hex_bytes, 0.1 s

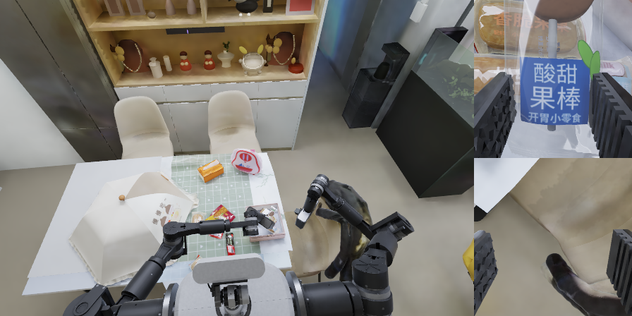R 312 1173 538, 1 100 -1, 62 0 79, 55. L 125 1240 583, 32 89 32, 77 -5 -64, 35. Camera 1342, -2 77 64, 100 2 0

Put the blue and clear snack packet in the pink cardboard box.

8008008008008008004DE7E7805833800800800987
